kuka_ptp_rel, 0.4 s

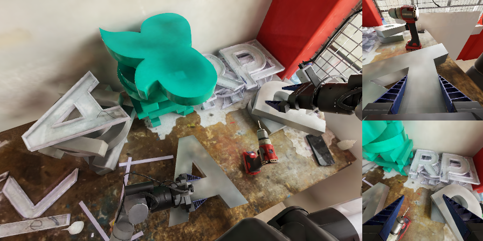R joints 45 -86 -87 -102 -108 76 -93, 362 -498 307, 77 8 -64, 10 -100 0, 103. L joints -41 35 -32 -110 102 67 147, 246 -96 77, -30 -89 -35, -94 33 -2, 78. Camera 225 23 840, 40 -25 -88, -54 -84 0

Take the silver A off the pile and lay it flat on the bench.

R: GRIP(103.3)
L: PTP_REL {A1 2.35, A2 -3.32, A3 1.03, A4 2.85, A5 -2.16, A6 2.74, A7 3.46}
L: GRIP(38.7)
